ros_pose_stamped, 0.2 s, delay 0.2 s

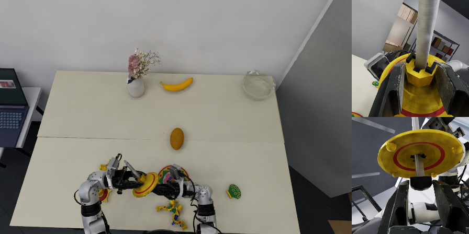R 235 58 243, -11 82 56, 43 54 -72, 26. L 258 91 287, -1 -96 28, -88 14 45, 32. Camera 72 -42 1107, 46 3 -89, 3 -100 -2
right_pose: {position: {x: 0.2348, y: 0.0583, z: 0.2430}, orientation: {x: -0.446, y: -0.151, z: -0.171, w: 0.865}}
right_gripper: {position: 0.0255}
left_pose: {position: {x: 0.2580, y: 0.0907, z: 0.2870}, orientation: {x: 0.514, y: -0.313, z: 0.406, w: 0.688}}
left_gripper: {position: 0.0321}

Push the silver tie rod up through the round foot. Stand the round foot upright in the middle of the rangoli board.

right_pose: {position: {x: 0.2263, y: 0.0579, z: 0.2458}, orientation: {x: -0.373, y: -0.105, z: -0.050, w: 0.920}}
right_gripper: {position: 0.0000}
left_pose: {position: {x: 0.2498, y: 0.0885, z: 0.2932}, orientation: {x: 0.499, y: -0.332, z: 0.391, w: 0.698}}
left_gripper: {position: 0.0000}
